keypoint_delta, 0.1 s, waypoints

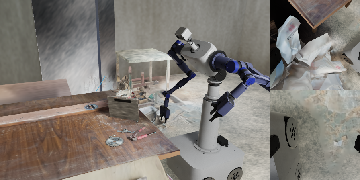R 304 1194 2310, -13 99 -7, -36 1 93, 82. L 439 606 1231, -55 81 20, 30 -3 95, 82. Base. Camera 867, 0 34 94, 100 0 0

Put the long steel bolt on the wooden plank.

R499500500500500500501500500 L492462479499498501493494503 B500500500
